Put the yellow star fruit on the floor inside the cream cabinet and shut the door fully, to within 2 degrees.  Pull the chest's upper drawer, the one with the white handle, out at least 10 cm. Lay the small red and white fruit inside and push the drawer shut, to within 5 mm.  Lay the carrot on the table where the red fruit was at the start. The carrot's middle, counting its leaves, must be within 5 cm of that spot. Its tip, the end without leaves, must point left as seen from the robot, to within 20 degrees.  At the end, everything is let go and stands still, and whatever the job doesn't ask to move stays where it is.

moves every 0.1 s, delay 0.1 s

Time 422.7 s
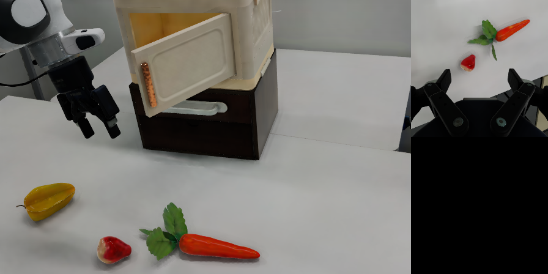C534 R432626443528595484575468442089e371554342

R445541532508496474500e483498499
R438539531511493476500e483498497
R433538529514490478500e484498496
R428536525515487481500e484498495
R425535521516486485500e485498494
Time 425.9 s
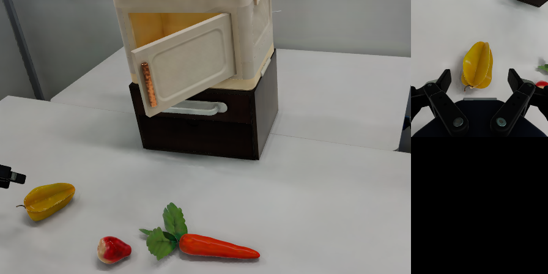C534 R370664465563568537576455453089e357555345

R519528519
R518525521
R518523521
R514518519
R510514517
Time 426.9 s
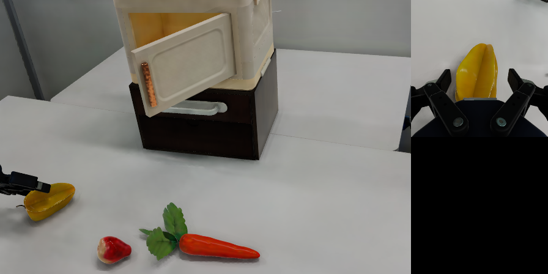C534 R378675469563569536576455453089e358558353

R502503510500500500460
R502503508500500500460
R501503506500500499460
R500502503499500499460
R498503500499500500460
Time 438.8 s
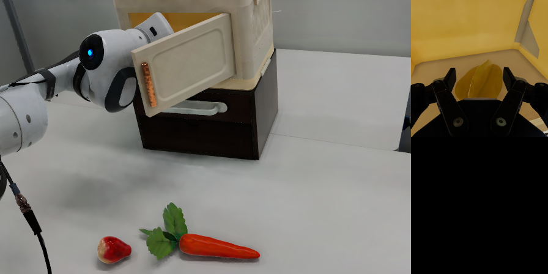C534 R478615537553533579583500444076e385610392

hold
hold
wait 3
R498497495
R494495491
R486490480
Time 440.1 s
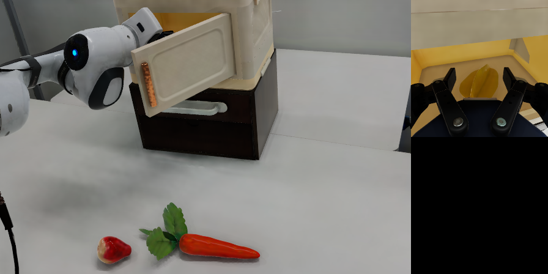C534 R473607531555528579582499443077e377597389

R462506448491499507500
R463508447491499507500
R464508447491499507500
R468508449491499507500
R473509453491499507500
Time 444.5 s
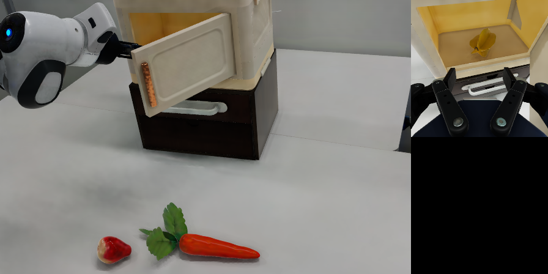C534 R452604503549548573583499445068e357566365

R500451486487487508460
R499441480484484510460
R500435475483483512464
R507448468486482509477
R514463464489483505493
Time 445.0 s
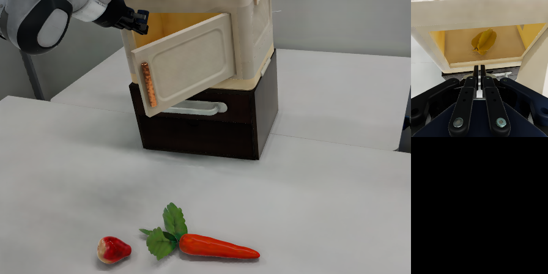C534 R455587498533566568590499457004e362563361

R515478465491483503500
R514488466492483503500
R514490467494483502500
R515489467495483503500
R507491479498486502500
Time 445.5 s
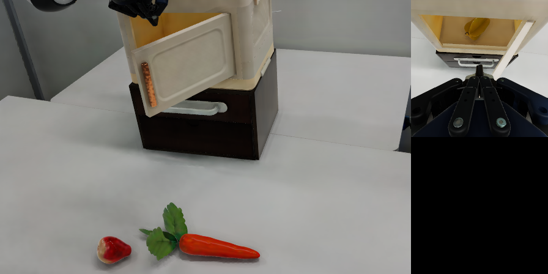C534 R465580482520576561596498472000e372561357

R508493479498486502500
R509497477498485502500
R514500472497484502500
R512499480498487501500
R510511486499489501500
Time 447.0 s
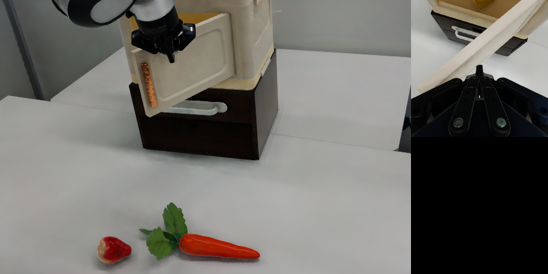C534 R469597473504584555600498496000e378563359

R469499538509509501500
R472500539509510501500
R475500540509511500500
R481501538508511499500
R486502541508511499500
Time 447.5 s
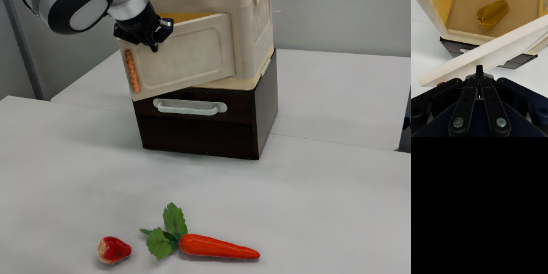C534 R460596489511578562599499484000e372564361

R490502544507512498500
R493501545507512498500
R496499550508512498500
R499498554509512498500
R501497544508509498500
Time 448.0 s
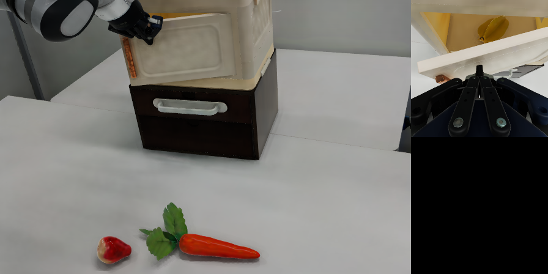C534 R456597503521574564595499469000e369569369

R504497537507507498500
R506496532507506498500
R506494526507504499500
R505494522507503499500
R503494516506502500500
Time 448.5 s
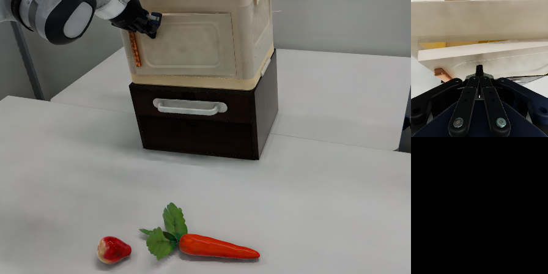C534 R457598514529570565592498461000e369576377

R501494512505501500500
R499494509504500500500
R498494508504499500500
R497495502504499501500
R496497496504499501500
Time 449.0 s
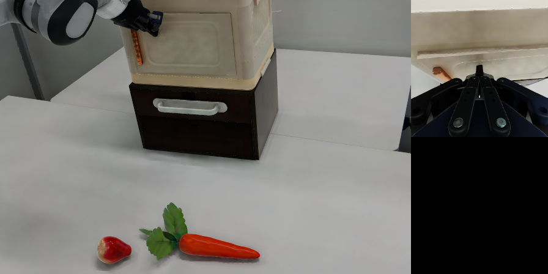C534 R458598516531569566591498459000e369578378

R494500488503499501500
R492502482
R489503479
R487502478
R488502478501497501500
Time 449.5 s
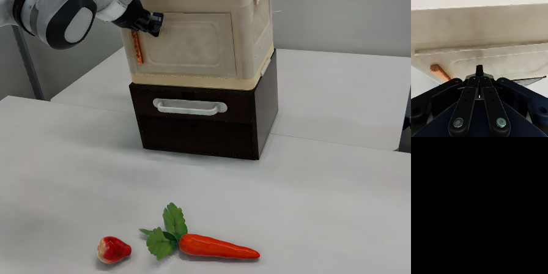C534 R458597514532567567591499458000e368576377

R489503481500497501500
R490504482
R490504483
R491504482
R491503483
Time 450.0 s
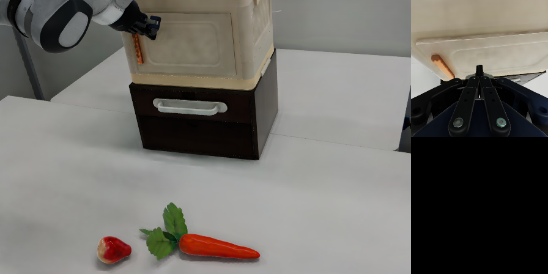C534 R457598510531567567591500458000e365573373

R491503485
R492502487
R492502489
R493501490
R494501491
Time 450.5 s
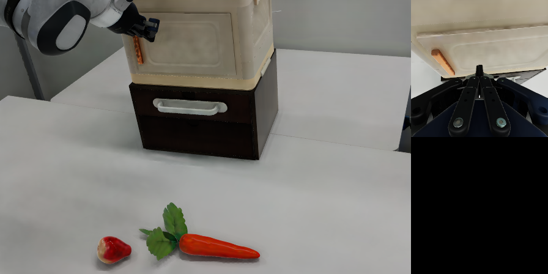C534 R456598508531567568591500458000e364571371

R494502492
R496502493
R499502495
R500501498
hold
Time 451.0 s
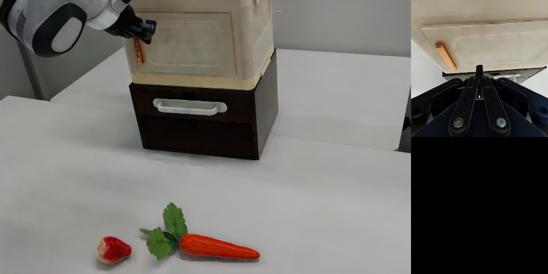C534 R454598506530567568592500460000e364568369

R501500502
R501500502
R502500502
R502500502
R502500502
R502500502
R502500502
R502500502
R502500502
R502500502
R502500502
R502500502
R501499502
R501499502
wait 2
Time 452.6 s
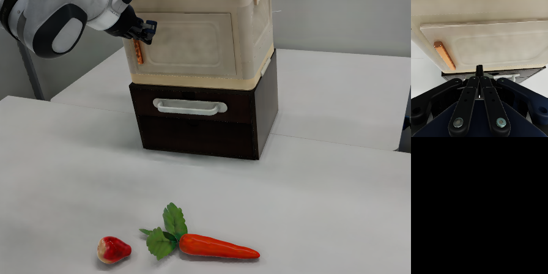C534 R455598506530567568592499460000e364569369

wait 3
R501504499500500500500e501499499
R508513496498498497500e504500500
R519527492495496493500e510501500
R530543486491493487500e516501500
R538557481487489482500e522501499
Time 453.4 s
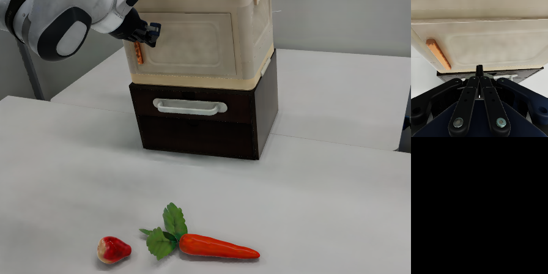C534 R458602506532568567592495461000e366569370

R539566476484485479500e526500496
R535569474482480476500e529498493
R528566474482476474500e530496489
R518559475482472472500e530494485
R506550478483468471500e529491480
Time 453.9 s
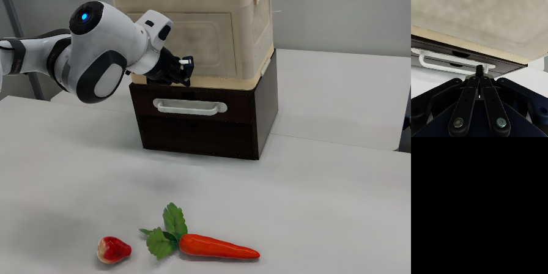C534 R475628498540571559591463483000e376572371

R494538481484465470500e527488475
R483526484485464470500e524485472
R474514487487464469500e520483469
R467504489489465470500e515482469
R463496491491466471500e511482469
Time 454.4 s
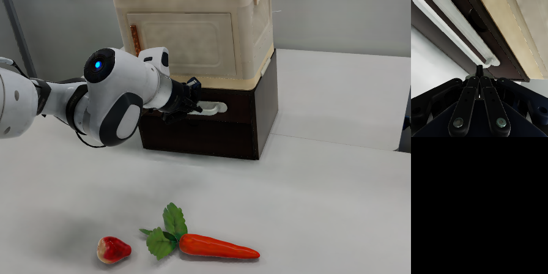C534 R478642496542565563568432525000e388572366

R461491491493469473500e507482471
R463489491495474476500e504483474
R466490490495479480500e501485477
R473494489496485485500e498487482
R480498488496491490500e495489486
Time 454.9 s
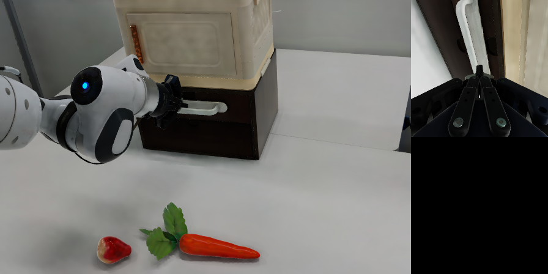C534 R469639497538556573534418545000e393570360

R485501488497495494500
R487502489497497497500
R489502489497498498500
R490502489498498499500
R491502489
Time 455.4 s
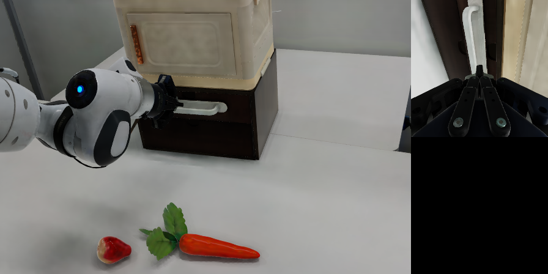C534 R467638497538555574526416548000e394569358

R493503491
R496503494
R497502498
hold
R501500502
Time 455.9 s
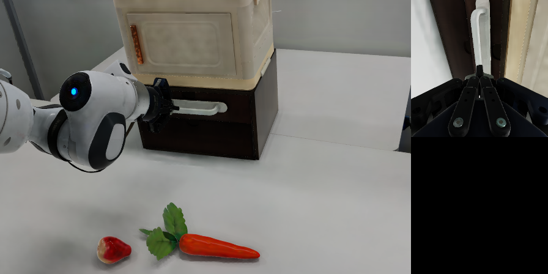C534 R464639494537556574525417550000e393567356

R502500503
R502500503
R502500503
R501500503
R501500503
R501500503
R501500503
R501500503
R501500503
R501500503
R501501503
R501501502
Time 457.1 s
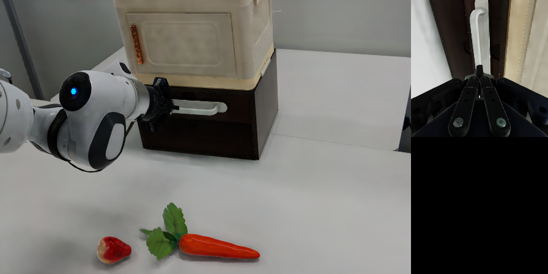C534 R465638494537556574525417550000e393567356

R500501502
hold
hold
hold
hold
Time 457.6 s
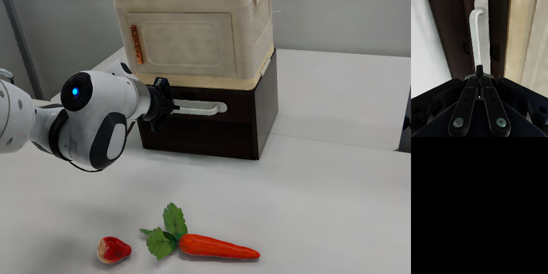C534 R465638495537556574525417550000e393567356

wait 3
R502504502499500500536
R504507506499500500536
R508515514499501500535
R512522521499501499522
R514525526499501500509
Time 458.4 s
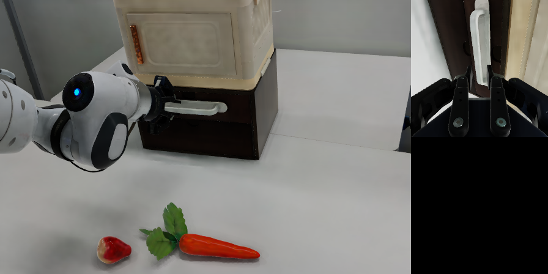C534 R465640496537556574525417550031e394569358

R515525528
R516520526
R516517523
R513511518
R510507513
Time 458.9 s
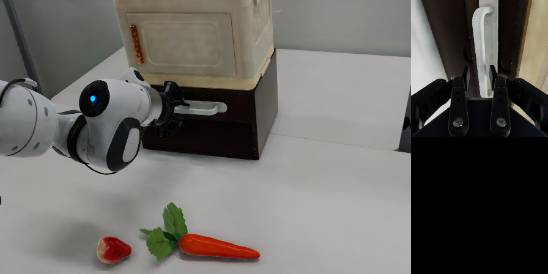C534 R469648505537556574526417550036e397577366

R506504508
R504502504
R503501501
R503501500
R503502499498500500464
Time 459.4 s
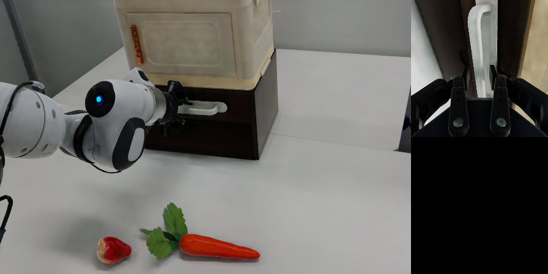C534 R470649508538555574525417549036e398580369

R502501499498500500464
R501501499499500500465
R500501499500500500481
R500501499500500500484
R500501499500500500484
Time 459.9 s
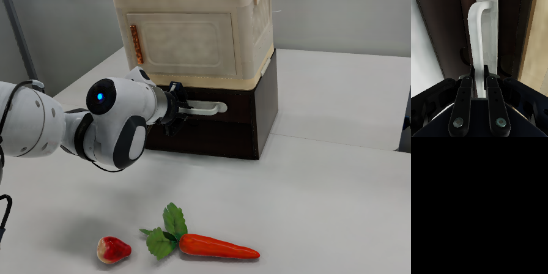C534 R471650507538556574525417550016e398579369

R500501499500500500484
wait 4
R497501492
R495501485
R490501471
R485501457
R484501453
R481501445
R480501441
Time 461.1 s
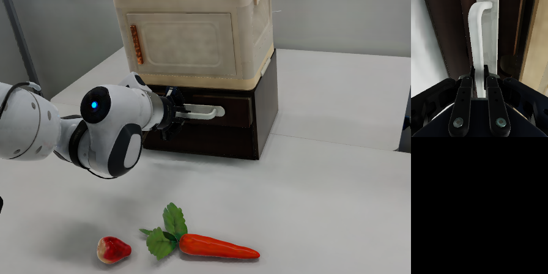C534 R469649501538555574524416549016e397576365

R481501443
R480501441
R479501439
R481501444
R482501449
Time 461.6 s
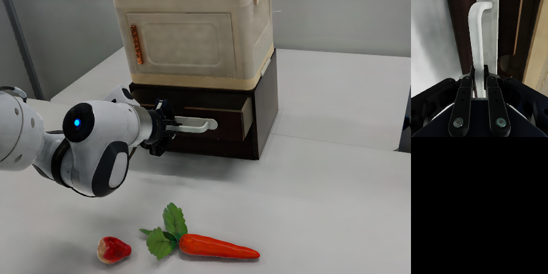C534 R464649487538555575524416549016e396568356

R484501454
R488501465
R491501474
R493501481
R494501486
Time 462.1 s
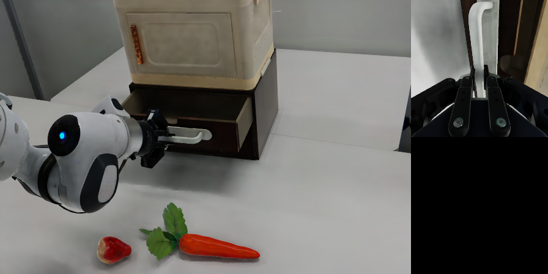C534 R461649477538556574524417550016e393563349

R495501488500501501517
R496501490500500501517
R497501492500500501517
R498499497500500500509
R499495502
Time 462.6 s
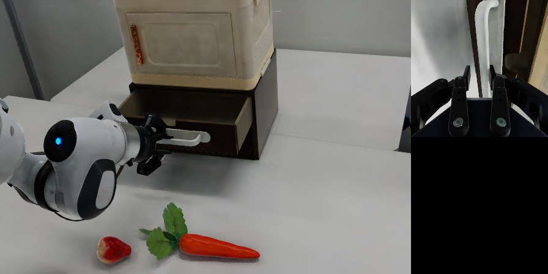C534 R460651473537557573526418550033e392562347

R499495503
R500496504
R500496504
R500497504
R500497504
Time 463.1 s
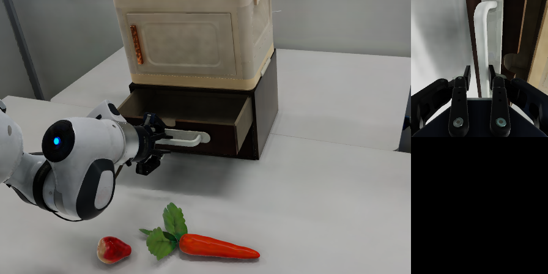C534 R459650473538556574526417550032e392562347

R502498503
R501496498497501501500
R500494493495502502500
R496491486490502505540
R492488481487503506540
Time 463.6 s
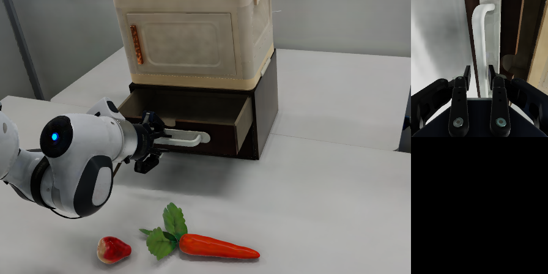C534 R459649473537558572527419552032e390560346

R491487480487503507540
R491489480487502507540
R492494481488502507530
R494497483489501506517
R495498487491500504505
